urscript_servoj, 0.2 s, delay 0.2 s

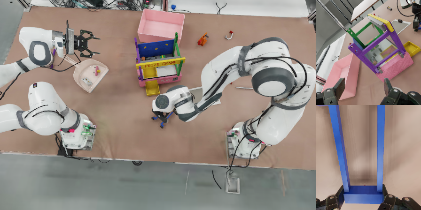R joints 47 26 30 -130 -45 135 -25, 147 -74 22, 25 -21 -95, 65 76 0, 61. L joints 113 81 -95 -163 33 148 98, 399 371 291, 22 -87 -44, -83 8 -55, 68. Camera -207 10 1090, 32 1 -95, 5 -100 1
servoj([0.8180, 0.4522, 0.5152, -2.2674, -0.7914, 2.3560, -0.4392]) # right
rq_move(71) # right
servoj([1.9762, 1.4076, -1.6531, -2.8456, 0.5720, 2.5867, 1.7097]) # left
rq_move(49) # left

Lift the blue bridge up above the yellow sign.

servoj([0.7744, 0.3199, 0.5788, -2.2983, -0.6649, 2.2961, -0.5495]) # right
rq_move(195) # right
rq_move(47) # left
